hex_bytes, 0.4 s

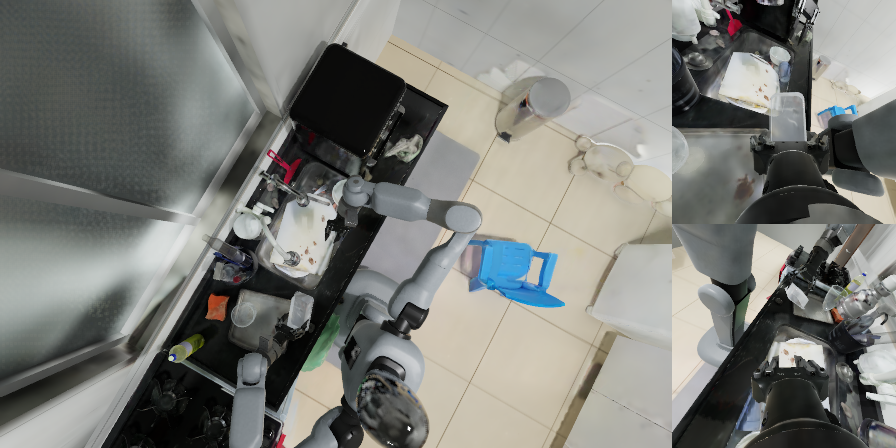R -22 1295 31, -33 76 -55, -94 -28 18, 35. L -150 1344 -279, 44 78 45, 89 -33 -31, 83. Camera 1572, 0 100 8, 100 0 0

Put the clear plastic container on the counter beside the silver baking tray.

6758267DA85165F6FAA586A07316C796A8D06DF40E
